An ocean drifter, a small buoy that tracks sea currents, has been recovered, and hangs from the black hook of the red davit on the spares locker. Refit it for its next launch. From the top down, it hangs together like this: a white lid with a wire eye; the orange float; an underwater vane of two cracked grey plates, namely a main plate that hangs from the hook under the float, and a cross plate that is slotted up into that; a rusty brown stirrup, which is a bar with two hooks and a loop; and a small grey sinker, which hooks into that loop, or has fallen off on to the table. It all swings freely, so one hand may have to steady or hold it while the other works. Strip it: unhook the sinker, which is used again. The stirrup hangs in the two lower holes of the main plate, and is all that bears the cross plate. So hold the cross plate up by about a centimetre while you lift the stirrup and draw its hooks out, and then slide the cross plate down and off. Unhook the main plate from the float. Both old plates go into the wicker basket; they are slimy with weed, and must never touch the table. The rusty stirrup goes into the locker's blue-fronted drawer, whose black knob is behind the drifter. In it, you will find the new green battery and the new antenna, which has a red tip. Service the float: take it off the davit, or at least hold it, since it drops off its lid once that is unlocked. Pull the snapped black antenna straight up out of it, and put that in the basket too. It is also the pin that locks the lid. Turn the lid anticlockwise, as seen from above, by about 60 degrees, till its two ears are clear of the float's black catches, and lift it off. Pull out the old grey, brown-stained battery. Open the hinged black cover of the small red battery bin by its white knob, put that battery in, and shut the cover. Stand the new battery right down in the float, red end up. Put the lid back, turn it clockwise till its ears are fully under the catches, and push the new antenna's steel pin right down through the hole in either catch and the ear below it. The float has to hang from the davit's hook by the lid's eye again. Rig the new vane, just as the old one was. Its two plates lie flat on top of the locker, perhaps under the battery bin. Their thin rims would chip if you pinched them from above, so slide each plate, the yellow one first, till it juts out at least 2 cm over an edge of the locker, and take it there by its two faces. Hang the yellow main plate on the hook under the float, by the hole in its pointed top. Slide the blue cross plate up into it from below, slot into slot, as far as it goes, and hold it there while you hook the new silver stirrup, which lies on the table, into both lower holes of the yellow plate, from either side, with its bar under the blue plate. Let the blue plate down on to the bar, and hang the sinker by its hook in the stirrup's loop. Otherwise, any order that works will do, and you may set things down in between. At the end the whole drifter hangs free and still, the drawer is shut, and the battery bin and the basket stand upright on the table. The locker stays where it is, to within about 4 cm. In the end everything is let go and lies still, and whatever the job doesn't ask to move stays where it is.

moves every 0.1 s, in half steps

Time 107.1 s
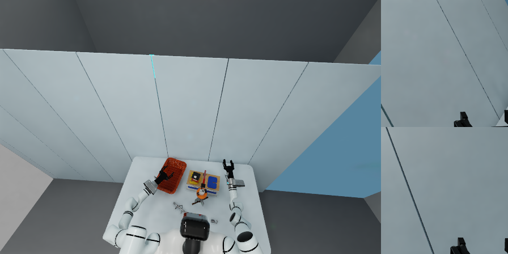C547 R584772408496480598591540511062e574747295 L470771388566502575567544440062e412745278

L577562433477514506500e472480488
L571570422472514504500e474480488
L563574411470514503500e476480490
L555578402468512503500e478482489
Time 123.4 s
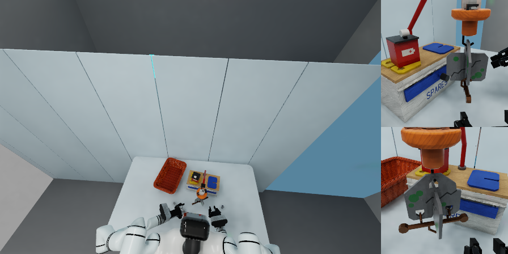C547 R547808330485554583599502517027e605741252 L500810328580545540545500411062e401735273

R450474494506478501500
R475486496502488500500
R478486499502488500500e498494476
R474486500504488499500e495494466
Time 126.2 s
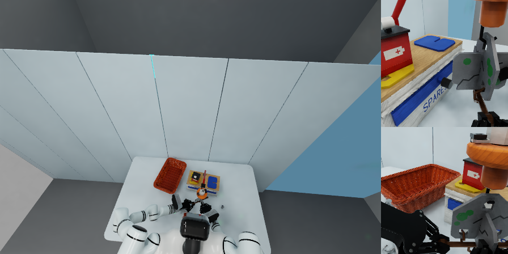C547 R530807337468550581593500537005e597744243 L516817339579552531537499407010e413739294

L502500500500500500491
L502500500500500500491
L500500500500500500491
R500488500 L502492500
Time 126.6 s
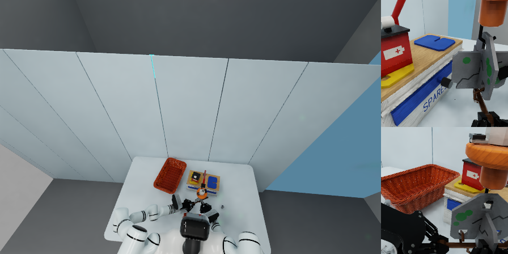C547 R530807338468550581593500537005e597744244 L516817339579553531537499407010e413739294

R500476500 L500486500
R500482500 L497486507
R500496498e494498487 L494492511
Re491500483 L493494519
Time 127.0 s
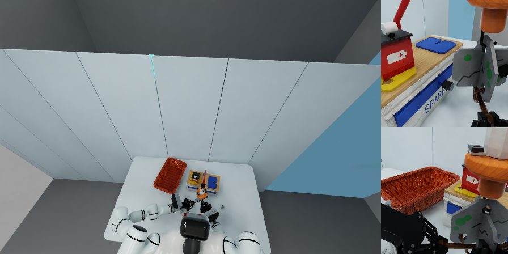C547 R530804338468550581593499537005e597744243 L516815340579553531537499407010e412738296

L492496524
L492510524
L493520519
L499514508
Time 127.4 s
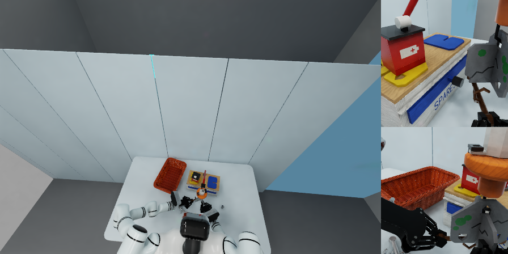C547 R530804338469550581593499537005e597744242 L514817344579553531537499407010e413737299

L506510499
L506516497
L502518498
L504514497
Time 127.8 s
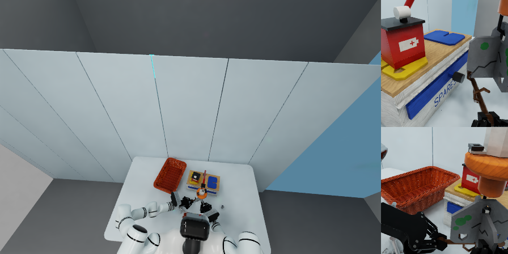C547 R530804338468550581593499537005e596744242 L514820344579553531538499407010e415738299

Re492500489 L506510499
Re492500489 L504512499
L504510499
L504512497
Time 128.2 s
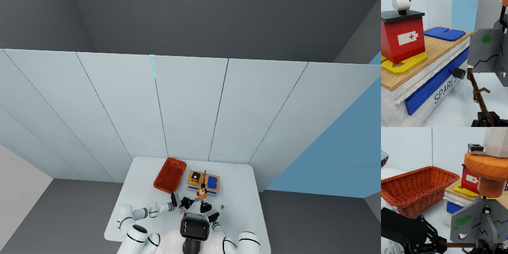C547 R530804338469550581593500537005e596744241 L514823344579553531538499407010e417740299

L506506497
L504500497
hold
hold
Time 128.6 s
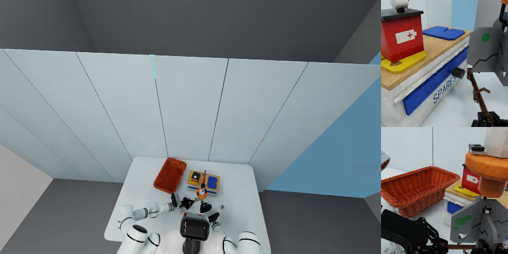C547 R530804338468550581593499537005e596744241 L514823344579553531537499407010e417740298

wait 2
L486502474511506506491
L471506448520512513491
L470510454514506510491
L467510457516506512491
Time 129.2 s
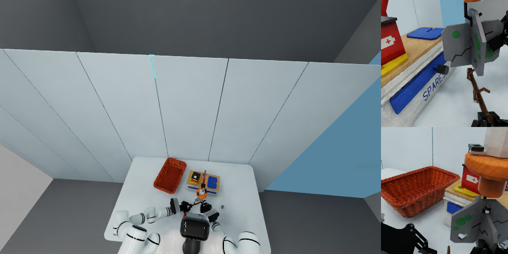C547 R530804338468550581593499537005e596744240 L511824336578554532530513405010e413741290

L465508445522510513491
L468510454514506510491
L467512457514504512491
L465506447522510513491
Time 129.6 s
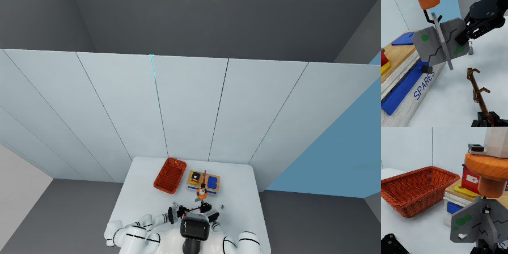C547 R530804338468550581593499537005e596744240 L505825326576555534521529407010e409741278

L470510450514506510491
L468510454514506510491
L467506446522510513491
L470508454514506512491
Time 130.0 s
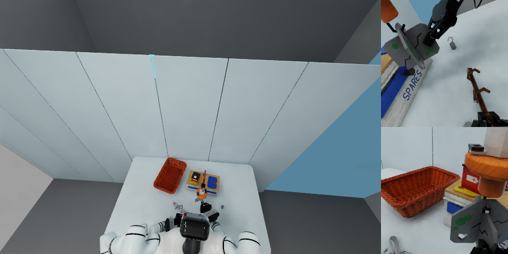C547 R530804338468550581593499537005e595744240 L499826316573557537512543410010e407740265

R500524500 L484512464507502507491
R500548500 L491516467509504505491
R502562498 L499526468
R500560498 L510526476
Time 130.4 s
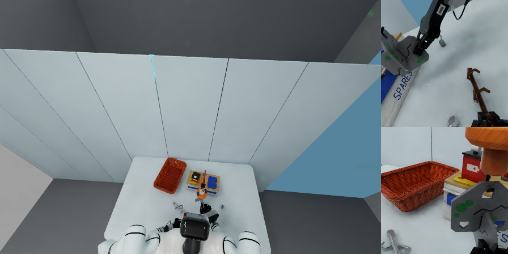C547 R530813338469550581593500536005e592746240 L498830310572558538508547412010e408741258

R498560498 L510514488500498498531
R496560501 L506504497500498498531
R504538473 L500500502500498500525
R514516445 L500500500500498500506
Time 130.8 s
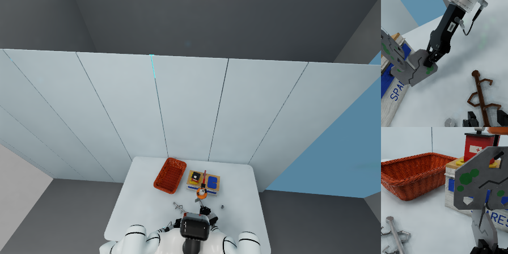C547 R530821334468550581593501536005e590748242 L499831309573557538509547412039e410742257

R519510452
R527506451
R525498439e512476462
R525500425e511472454
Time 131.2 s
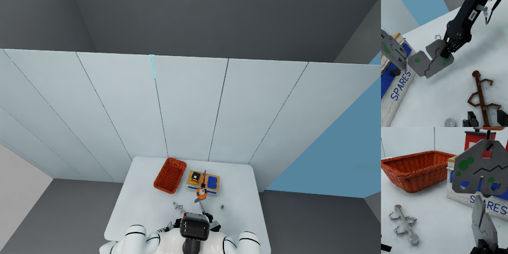C547 R533822323468549581593500537005e594744238 L499831309573557538509547412039e410742257

R519502440500490498496
R511502456498478498496
R509500482501474496496 L488476490
R502498498502474498496e538484524 L477450481
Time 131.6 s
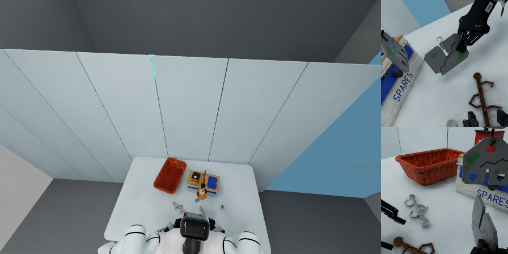C547 R534822316458550576588501548005e601740239 L498827308573556539510548413039e409740256

R494498503502474498496e532486525 L465440473
R500500500501482496496 L473466480
R494500499500476498496 L494478503487512506487
R490500500500466500496 L514474522479522509487
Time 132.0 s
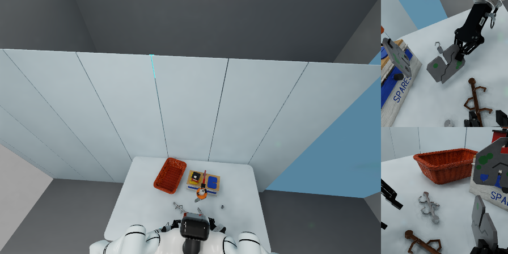C547 R532822315446550567579502562005e607737246 L496820306573560532506541409032e401732262

R493498507502460498496e542480576 L523466545481532509491
R495496509503460495496e537478577 L525476545478532512500
R495498505503460495496 L529474554480534511500
R495500505503460495496 L533470554481534509500
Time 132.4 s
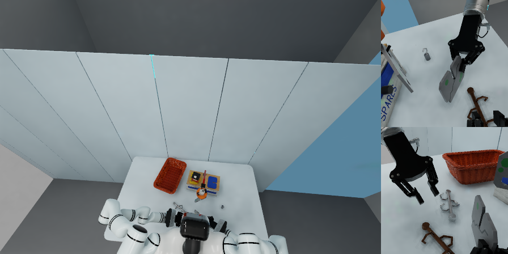C547 R530821315430551550560503580005e613734262 L501815313573568504484522404027e403720302

R496496513506462497496 L531472554483530509500
R496496511504468497496 L532472546487526506500
R498496511504474497496e501488542 L522482525489528506500e559470553
R499498506504486497496e500494514 L514490514496520503500
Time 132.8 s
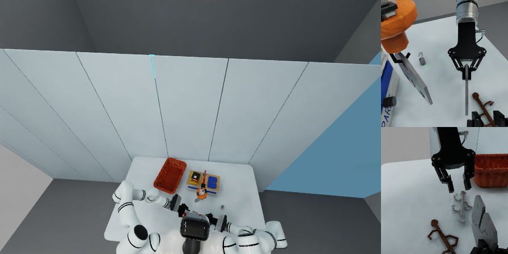C547 R528821316422550537543501590005e614731275 L506811321569571486470511405027e417710322

R502500502504494497496 L511492508496514501500
L511492508490510504500
L512490514492510503500
Re501504480 L511490506494510501500e517508505
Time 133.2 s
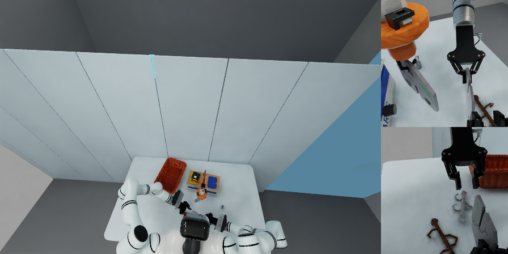C547 R528821317422551536542500591005e614731275 L508810323567571477463505407027e422709325

Re502506475 L509494507494508501500e510514500
R505504495 L507498505494508503500
L507496503494506503500
R501498506 L509492505496506501500
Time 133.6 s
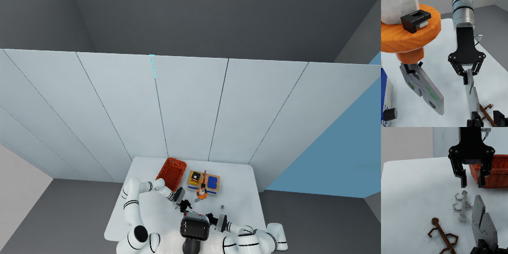C547 R529821316422551536542500591005e614731273 L509809325565571472459501409027e425710326

L505496503e504512497
Re500504486 L504498501e497512496
Re500504486 L499502496
R500502498
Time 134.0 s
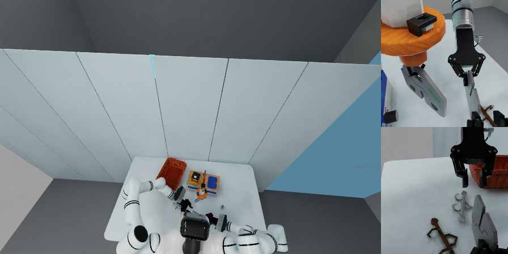C547 R529821317422551536542500591005e614731272 L509808325564571471458501409027e426712326

R500502500
hold
hold
hold
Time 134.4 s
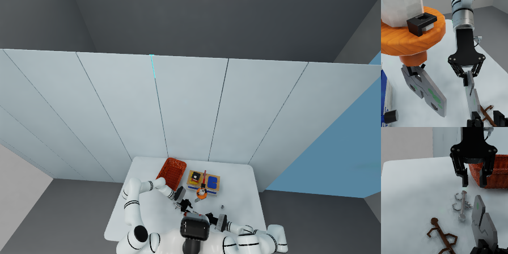C547 R529821317422551536542500591005e614731271 L509808325564571471458501409027e426712326

hold
hold
L515514494
L527526492
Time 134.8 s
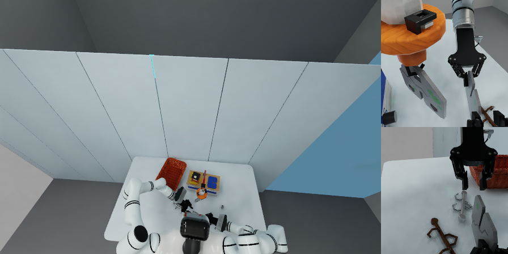C547 R529821317422551536542500591005e614731271 L511810324564571471458500409027e427713326

L529528491
L525522494
L519516495e506532489
L516512498e502532486
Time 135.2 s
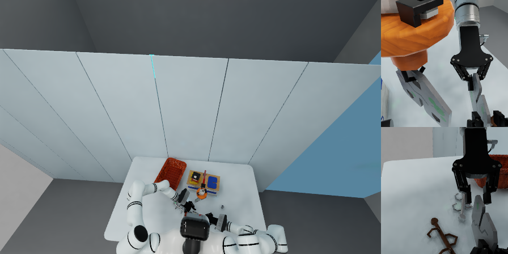C547 R529821317422551536542500591005e614731271 L516814323564571471458501409027e430718325

L507514495
L507512493
L510510496
L508510499
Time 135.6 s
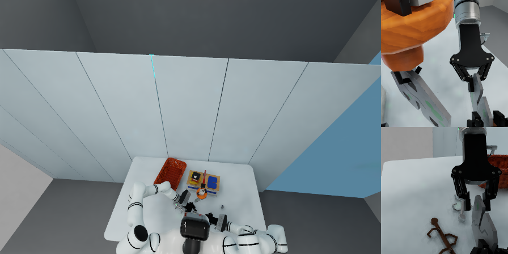C547 R529821317422551536542500591005e614731271 L518816322564570470458500409027e431721324

L508510499e502522489
L506508499e500522488
L501506496500500500473
L498502498500500500473
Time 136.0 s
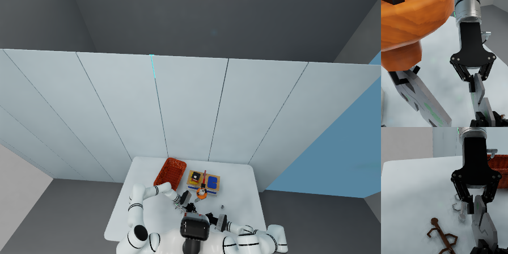C547 R529821316422551536542500591005e614731271 L519817322564571471458500409010e431724322

L500500502500500500485
hold
hold
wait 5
R500500500500500500518
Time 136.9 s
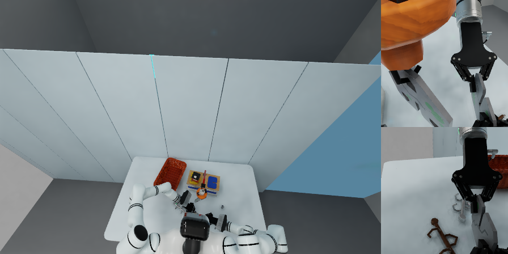C547 R529821317422551536542500591006e614732271 L519817322564571470458500409005e431724322

R500500500500500500518
R500500500500500500515
hold
hold
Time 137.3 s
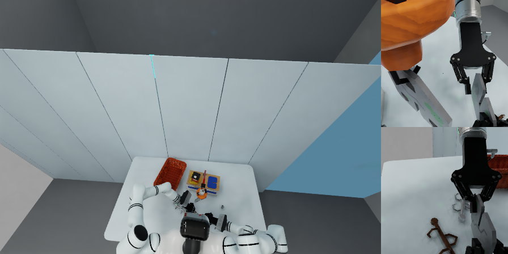C547 R529821317422551536542500591022e615731271 L519817322564571470458500409005e430723322

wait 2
R519486491 L476482504
R540474484 L451464508
R553470477 L435458514
R538482484 L455474511
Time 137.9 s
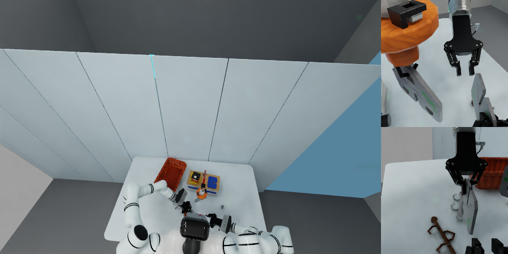C547 R536816314422550536542500591022e618727268 L511811323564571470457501410005e424718322

R522486497500508500514 L456474513
R513486508503518504514 L448466514
R513488508503522504509 L442466519
R509490509503526506500 L444476531511488502496
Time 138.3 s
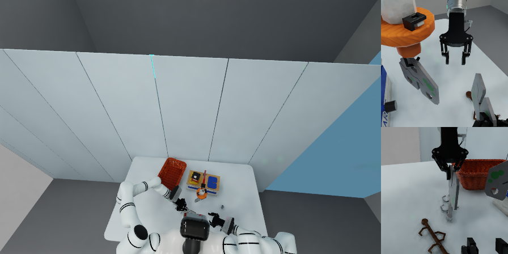C547 R539814316426548547552498585035e619726261 L501805326564571472458502409005e417713320

R504486515503530508500 L444482543523480504496
R502492510501520506500 L455492535519484503496
R502492510501520506500 L456498541519484505496e459484468
R505488521505528505500 L456500552523478504496
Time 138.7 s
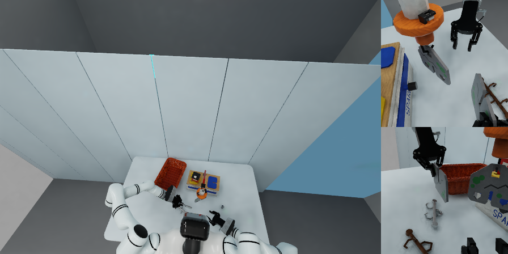C547 R541811320433545560566498575035e616728251 L493803335565575491469515406005e407707315

R500490510501522506500 L464502540519484503496
R500492510501522506500 L462502540517484503496
R505488521505528505500 L457498549523480504496
R500490512503522508500 L462500538517484503496
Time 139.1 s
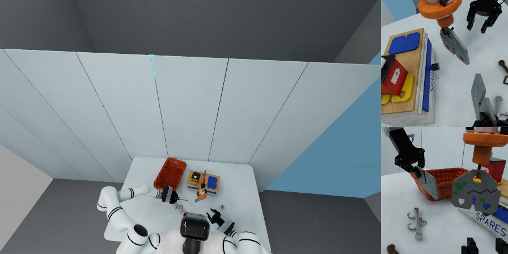C547 R542810323443541571578498563035e610732241 L486803344563577510480528406005e401704310

R500490510501522508500 L462500538517484503496
R505486521505528505500 L457498551525478504496
R500490514503522506500 L464500538519484503496
R494496503501508504500 L463500536517484503496
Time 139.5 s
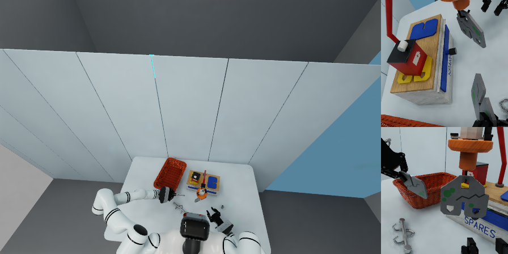C547 R543808326453538580586499551035e603735234 L479803352560575527490541409005e398703306

R498498502 L456498552523480504496
L465498536519486503496
L467498538519484503496
L459500547523480504496
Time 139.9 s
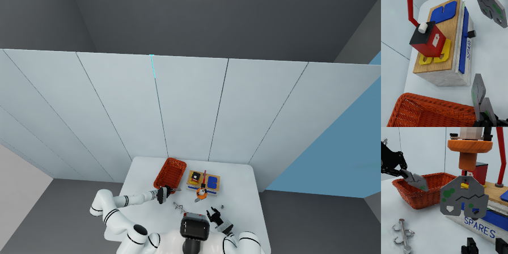C547 R543808326453538580586499551035e603735234 L473803360554572543499551414005e397702305

L470496541519486503496
L474498543516484501496
L466504552521480503496
L473502545516484501496e494544475
